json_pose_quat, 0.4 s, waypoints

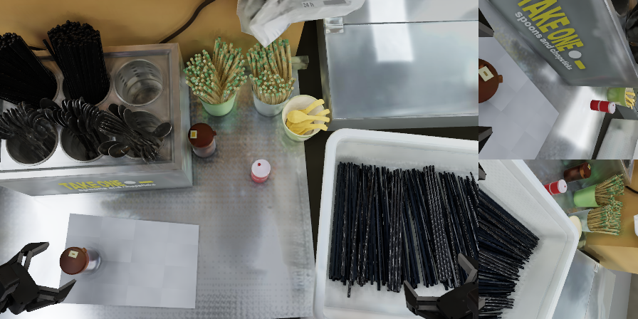R 256 -438 248, 76 28 -59, 37 -93 3, 107. L 298 276 153, 45 -62 -64, -81 -58 -1, 88. Camera 273 -88 1159, 22 -1 -98, -6 -100 0
{"right": {"position": [0.256, -0.438, 0.248], "rotation": [0.072, -0.874, -0.177, -0.448], "gripper": 0.107}, "left": {"position": [0.298, 0.276, 0.153], "rotation": [0.190, 0.805, -0.414, 0.379], "gripper": 0.088}}

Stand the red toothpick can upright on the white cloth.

{"left": {"position": [0.366, 0.141, 0.125], "rotation": [0.309, 0.782, -0.305, 0.447]}}
